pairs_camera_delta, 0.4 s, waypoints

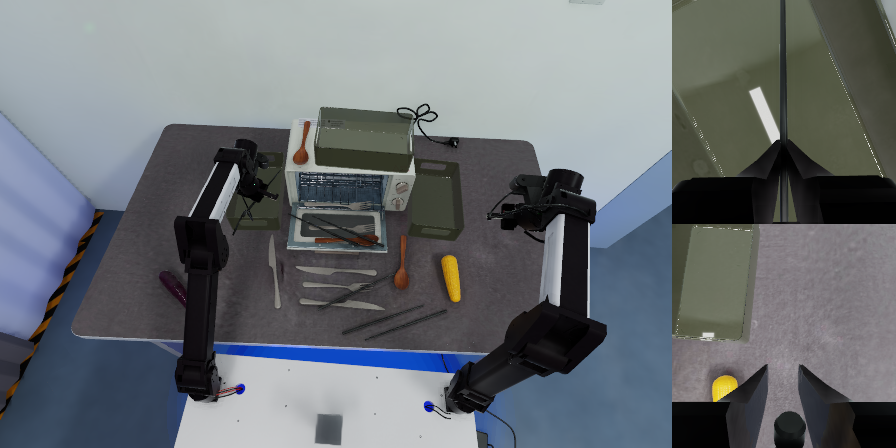R 432 -10 873, 1 4 100, 100 6 -1, 24. L -246 -82 1101, 5 31 95, 91 39 -17, 6. Camera 939, 2 -52 -85

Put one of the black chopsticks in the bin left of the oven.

R: position x=+0 y=+0 z=+0 rotation rx=-0.1 ry=+0.0 rz=+0.0 grip=+1 | L: position x=+1 y=+6 z=+12 rotation rx=+0.3 ry=+0.3 rz=-0.8 grip=-6
